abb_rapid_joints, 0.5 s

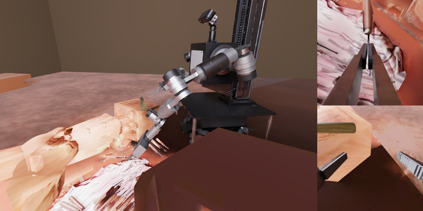R joints 65 -70 -69 -138 28 65 2, 317 -399 294, 79 0 -62, 0 -100 0, 92. L joints -156 -75 29 71 -23 -36 89, 519 232 88, 58 -18 -79, -28 -96 2, 3. Camera 436 1045 702, -10 -93 -34, -99 10 0
T_ROB_R: MoveAbsJ [65.0,-69.6,-68.7,-138.0,28.2,64.5,2.0], vmax, fine, tool0;
T_ROB_R: g_MoveTo 92.0;
T_ROB_L: MoveAbsJ [-156.2,-74.5,28.8,71.1,-23.5,-36.0,89.3], vmax, fine, tool0;
T_ROB_L: g_MoveTo 3.2;

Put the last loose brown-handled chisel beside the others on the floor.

T_ROB_L: MoveAbsJ [-153.6,-67.5,31.7,77.6,-21.7,-11.9,117.3], vmax, fine, tool0;
T_ROB_L: g_MoveTo 0.0;
